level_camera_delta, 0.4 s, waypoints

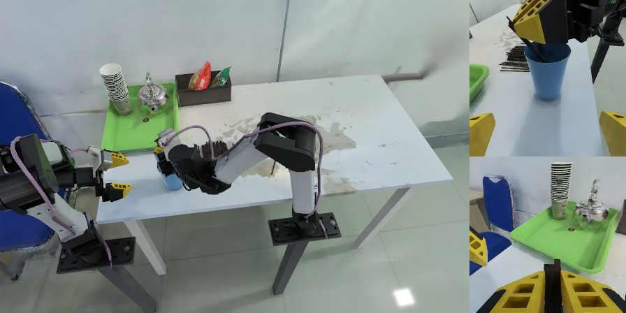R -219 700 578, -64 20 74, 76 0 66, 13. L -322 737 509, 90 31 30, 32 -1 -95, 94. Camera 851, 0 79 62, 100 -1 0

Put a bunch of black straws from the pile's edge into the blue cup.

R501510500500500499487 L500500500
